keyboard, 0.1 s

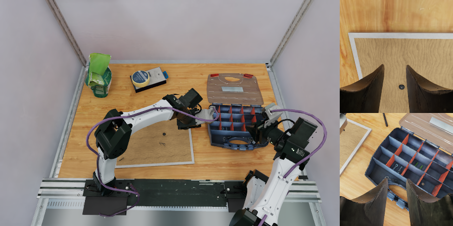R 310 744 359, -46 40 80, 87 -1 50, 30. L 63 872 428, 40 91 12, 1 12 -99, 30. Camera 969, -2 87 49, 100 2 0

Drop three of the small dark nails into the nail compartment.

L> a8 f2 s6 e2 j2
